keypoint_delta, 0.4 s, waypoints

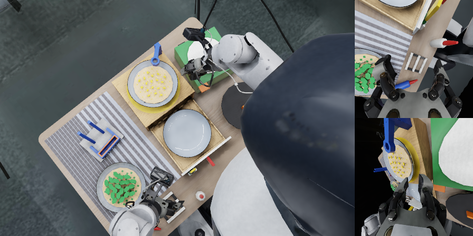R 29 972 359, -59 81 3, 79 56 25, 26. L -32 1035 -52, 35 88 33, 88 -19 -44, 100. Camera 1134, 0 98 20, 100 0 0

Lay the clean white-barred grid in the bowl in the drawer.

R500500500496498499504502501 L500527451468529445518483530
